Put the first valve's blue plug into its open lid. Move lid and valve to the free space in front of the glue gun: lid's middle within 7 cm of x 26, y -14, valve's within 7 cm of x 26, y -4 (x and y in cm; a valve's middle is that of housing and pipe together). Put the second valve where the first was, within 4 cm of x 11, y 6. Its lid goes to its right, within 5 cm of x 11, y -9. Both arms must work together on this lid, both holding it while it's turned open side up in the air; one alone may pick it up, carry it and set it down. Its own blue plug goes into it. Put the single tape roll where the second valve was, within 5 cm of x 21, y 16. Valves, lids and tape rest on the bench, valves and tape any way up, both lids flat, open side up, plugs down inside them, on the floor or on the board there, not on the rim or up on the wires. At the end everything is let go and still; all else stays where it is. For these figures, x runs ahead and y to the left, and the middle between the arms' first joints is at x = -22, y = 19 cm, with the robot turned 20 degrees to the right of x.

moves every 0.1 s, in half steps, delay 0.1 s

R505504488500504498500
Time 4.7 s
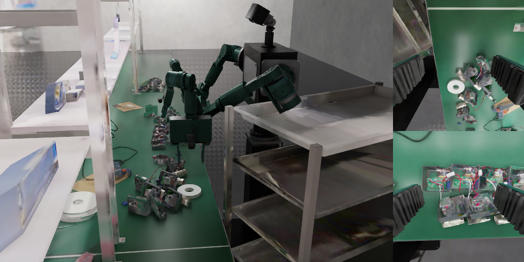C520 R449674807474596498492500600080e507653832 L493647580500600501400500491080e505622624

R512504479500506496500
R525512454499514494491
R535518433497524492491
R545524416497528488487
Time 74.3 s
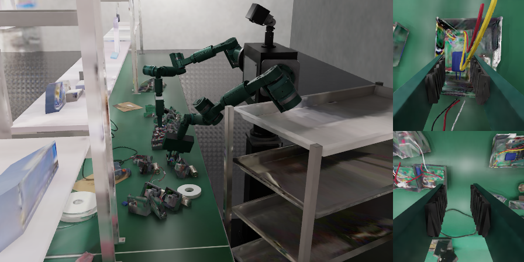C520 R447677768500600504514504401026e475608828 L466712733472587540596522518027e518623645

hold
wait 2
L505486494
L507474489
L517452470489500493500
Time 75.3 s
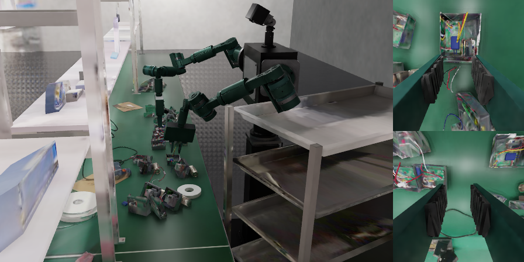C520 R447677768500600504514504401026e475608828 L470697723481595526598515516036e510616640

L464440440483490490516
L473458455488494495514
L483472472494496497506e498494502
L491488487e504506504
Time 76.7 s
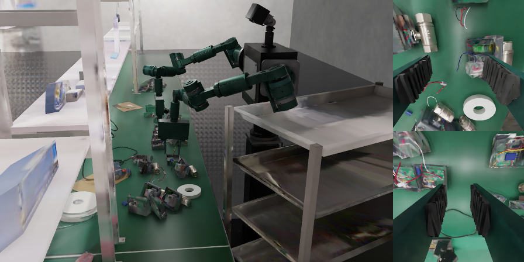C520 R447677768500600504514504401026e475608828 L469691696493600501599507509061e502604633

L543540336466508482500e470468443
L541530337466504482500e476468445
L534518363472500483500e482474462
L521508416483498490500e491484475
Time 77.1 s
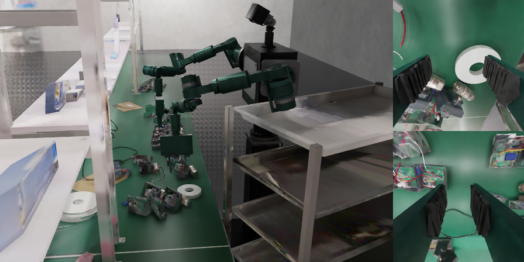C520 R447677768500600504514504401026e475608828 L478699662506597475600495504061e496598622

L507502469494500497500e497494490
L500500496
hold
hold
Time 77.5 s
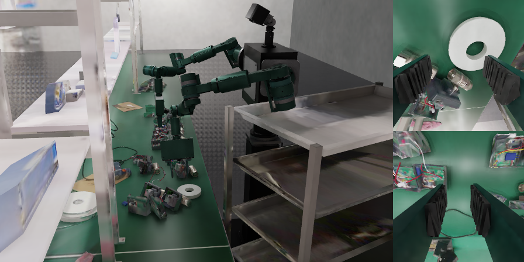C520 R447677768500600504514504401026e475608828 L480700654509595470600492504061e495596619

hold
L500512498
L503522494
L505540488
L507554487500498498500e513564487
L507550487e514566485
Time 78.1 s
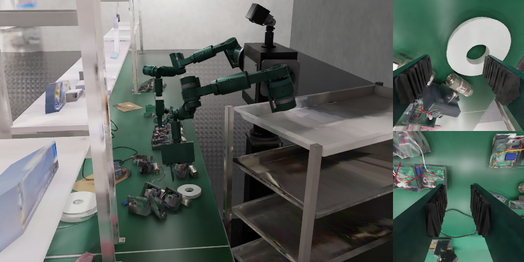C520 R447677768500600504514504401026e475608828 L481707654509595471600492504061e496601618

L507546487
L505536490
L503524492
L502514496500500500493
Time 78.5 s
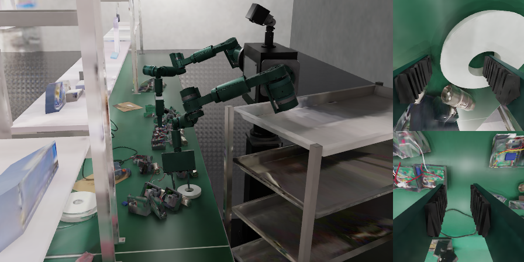C520 R447677768500600504514504401026e475608828 L482714651510595471599491505061e497609617

L500504498500500500493e504516496
L500500500500500500486e504514496
L500500500500500500486
L500500500500500500486
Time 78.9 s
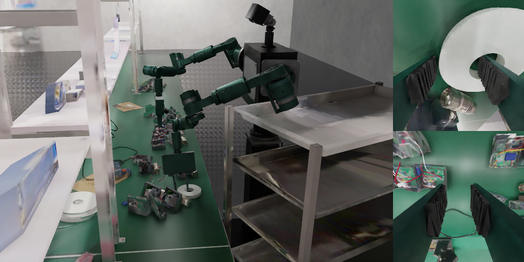C520 R447677768500600504514504401026e475608828 L482716651510595471599491505047e498612616

L500500500500500500486
L500500500500500500486
L500500500500500500486
L500500500500500500493
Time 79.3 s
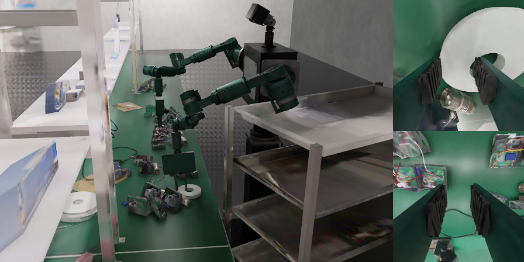C520 R447677768500600504514504401026e475608828 L482716651510595471599491505036e498612616

L500500500500500500493
L500500500500500500493
hold
hold
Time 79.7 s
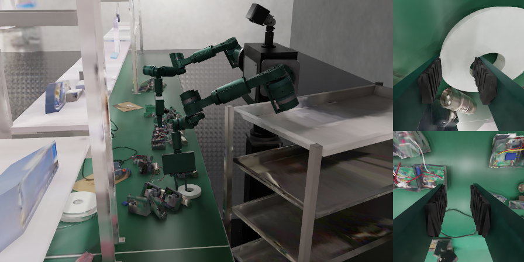C520 R447677768500600504514504401026e475608828 L482716651510595471599491505036e498612616

hold
L498490502
L496480504
L478472518
L460466534502502502486
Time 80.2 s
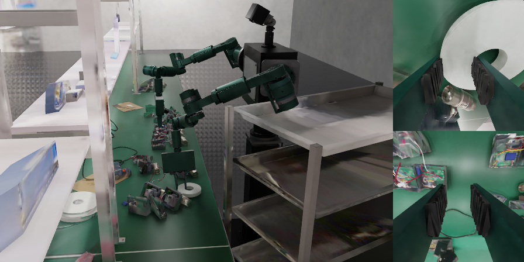C520 R447677768500600504514504401026e475608828 L481713651510595471599491505033e498611617

L449480545506502505493e513504546
L443496548508502503493e526514563
L462512534504500500493
L479520524
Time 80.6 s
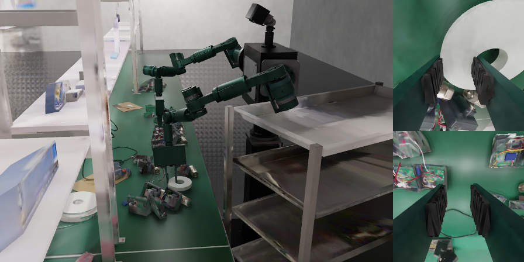C520 R447677768500600504514504401026e475608828 L469710661508596475600493504033e502611629

L491522513
L499522508e518514522
L500514502e506512503
L504504500e493502487
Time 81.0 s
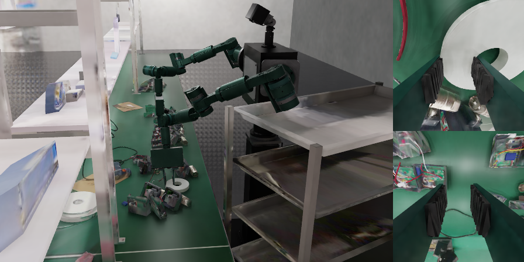C520 R447677768500600504514504401026e475608828 L467714662508596474600493504033e507612638

Le488498481
Le491498485
Le491498487
Le491498487
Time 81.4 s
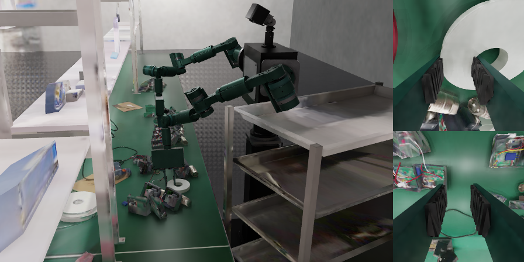C520 R447677768500600504514504401026e475608828 L468715662508596474600492502032e507613638

L500500500502500502516e493502485
L500500500502500502516e493504485
L498500498500500500510e504502504
Le503500506
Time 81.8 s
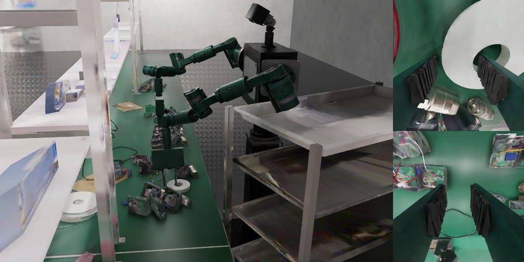C520 R447677768500600504514504401026e475608828 L468715662507597475600493504048e506613636

hold
hold
L500488504
L499474508
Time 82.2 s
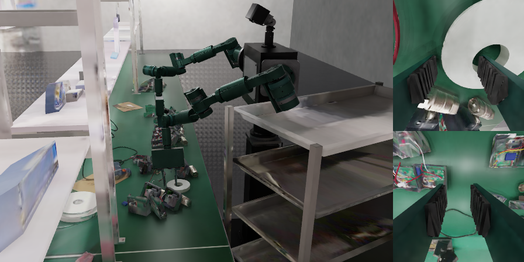C520 R447677768500600504514504401026e475608828 L468714663507597475600493503048e506612636

L495450512
L492432515
L493444513
L495464508e498496500
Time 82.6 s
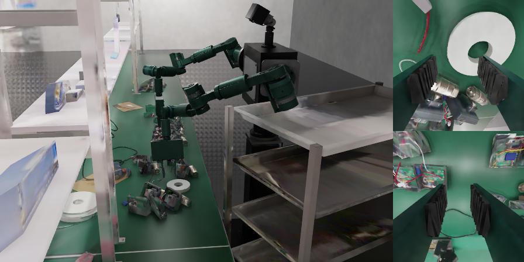C520 R447677768500600504514504401026e475608828 L467703665507597475600494503048e503608634

L498482504e502506500
L498498500
hold
hold
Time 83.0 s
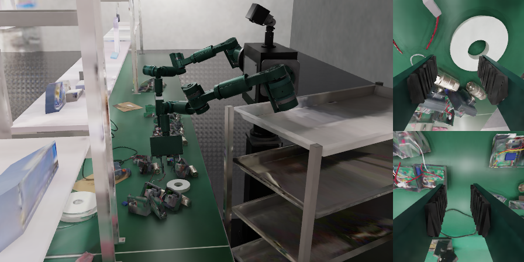C520 R447677768500600504514504401026e475608828 L466700666507597475600494504048e503608634

hold
hold
hold
hold
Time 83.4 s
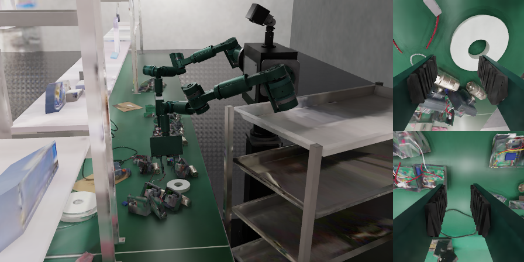C520 R447677768500600504514504401026e475608828 L466700666507597475600494504048e503608634

hold
hold
hold
hold
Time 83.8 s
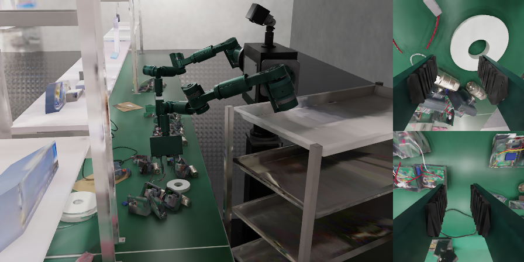C520 R447677768500600504514504401026e475608828 L466700666507597475600494504048e503608634

hold
hold
hold
hold
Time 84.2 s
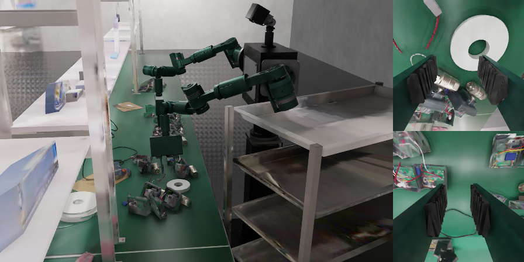C520 R447677768500600504514504401026e475608828 L466700666507597475600494504048e503608634

done
